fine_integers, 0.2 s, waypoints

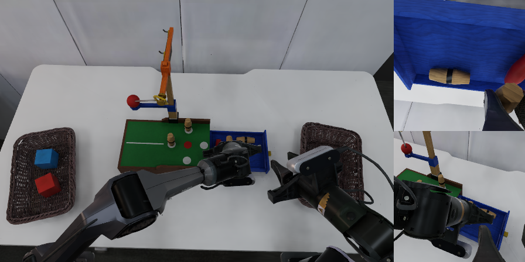R 212 -212 318, 77 35 -53, 41 -91 -1, 37. L 345 -126 108, 56 -7 -83, -4 99 -11, 21. Camera -20 -15 884, 48 -1 -88, -1 -100 1
21189,-21214,31752,-25272,-5324,-13920,3667,34477,-12626,10818,-936,25455,-1250,2095

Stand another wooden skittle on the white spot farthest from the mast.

21193,-21211,31763,-25267,-5345,-13893,3790,33663,-11492,13366,-4665,26114,-3492,0
